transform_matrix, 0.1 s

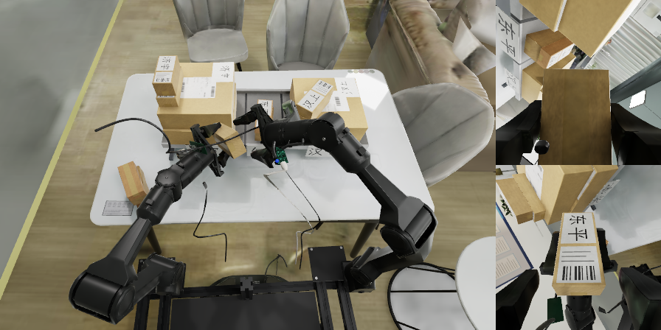R 269 47 385, 34 74 -58, -48 -39 -78, 83. L 321 116 317, 80 -56 -22, 48 37 79, 62. Camera -136 49 954, 50 0 -87, -1 -100 -1
right matrix: 0.808 -0.485 0.335 0.269 -0.543 -0.392 0.742 0.047 -0.228 -0.781 -0.581 0.385; gripper: 0.083
left matrix: 0.360 0.484 0.797 0.321 0.740 0.372 -0.560 0.116 -0.568 0.792 -0.225 0.317; gripper: 0.062

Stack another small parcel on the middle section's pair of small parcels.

right matrix: 0.812 -0.493 0.312 0.275 -0.525 -0.386 0.759 0.069 -0.254 -0.780 -0.572 0.373; gripper: 0.084
left matrix: 0.358 0.485 0.798 0.321 0.741 0.372 -0.559 0.116 -0.568 0.791 -0.226 0.316; gripper: 0.051
